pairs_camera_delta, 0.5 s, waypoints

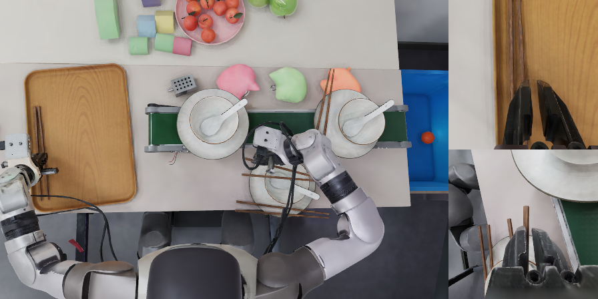R 79 28 831, -63 23 74, 21 -87 45, 5. L -457 16 867, -9 -37 92, 99 -10 6, 7. Camera 934, 8 -12 -99

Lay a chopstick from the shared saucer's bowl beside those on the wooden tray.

R: position x=-65 y=-74 z=-73 rotation rx=+9.1 ry=-14.6 rz=+33.4 grip=-5 | L: position x=+127 y=-26 z=-43 rotation rx=+12.2 ry=+18.5 rz=+11.3 grip=+18
